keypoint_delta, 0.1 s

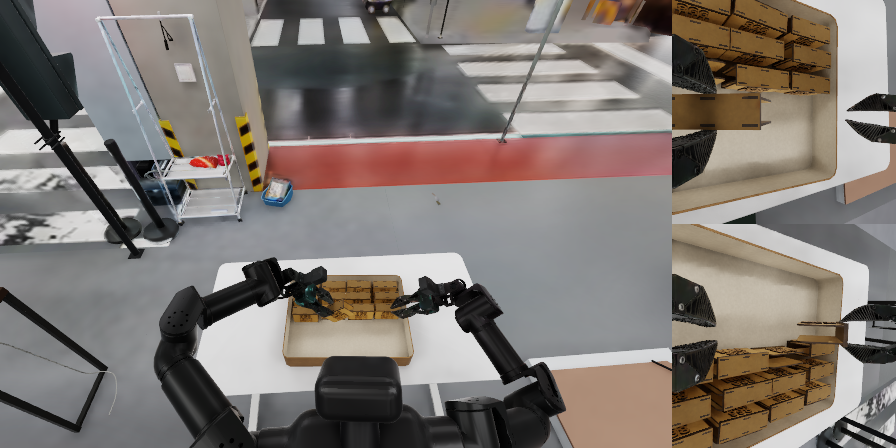R 206 1065 576, -77 64 9, 3 -10 99, 14. L -25 1050 577, 62 78 2, 2 1 -100, 34. Camera 1249, -1 72 69, 100 1 0

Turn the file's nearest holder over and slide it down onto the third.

R490488499529529501528526509 L519491505467522511469522486
